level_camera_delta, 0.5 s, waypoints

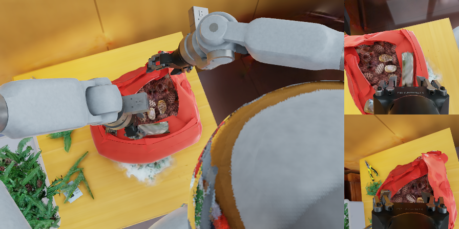R -34 1020 533, -44 88 16, 90 42 13, 70. L -79 1092 405, 26 95 18, 14 15 -98, 47. Camera 1289, 0 93 37, 100 0 0

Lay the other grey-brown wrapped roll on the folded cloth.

R500500500500500500501 L471420448501502488524
